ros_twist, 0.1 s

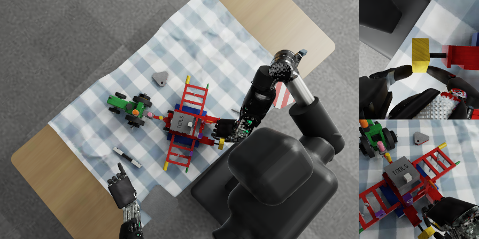R 190 -31 56, -19 16 -97, 83 55 -8, 16, tips 17 30 144, 0 73 138, -2 40 81, -17 39 79, -33 39 78. L 382 325 144, 64 -29 -71, 56 -45 69, 45, tips 7 18 147, 22 86 138, 14 40 79, 28 40 75, 44 41 72. Camera 292 112 1104, 7 -7 -99, -70 -72 0

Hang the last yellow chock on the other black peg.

right_twist: {linear: {x: 0.009, y: 0.002, z: -0.001}, angular: {x: 0.00, y: 0.00, z: 0.00}}
right_gripper: {position: 0.000}
right_thumb: {thumb_x: 0.000, thumb_y: 0.000, thumb_z: 0.000}
right_index: {index_x: 0.000, index_y: 0.000, index_z: 0.000}
right_middle: {middle_x: 0.000, middle_y: 0.000, middle_z: 0.000}
right_ring: {ring_x: 0.000, ring_y: 0.000, ring_z: 0.000}
right_little: {little_x: 0.000, little_y: 0.000, little_z: 0.000}
left_twist: {linear: {x: 0.000, y: 0.000, z: 0.000}, angular: {x: 0.00, y: 0.00, z: 0.00}}
left_gripper: {position: 0.048}
left_thumb: {thumb_x: 0.000, thumb_y: 0.000, thumb_z: 0.000}
left_index: {index_x: 0.000, index_y: 0.000, index_z: 0.000}
left_middle: {middle_x: 0.000, middle_y: 0.000, middle_z: 0.000}
left_ring: {ring_x: 0.000, ring_y: 0.000, ring_z: 0.000}
left_little: {little_x: 0.000, little_y: 0.000, little_z: 0.000}
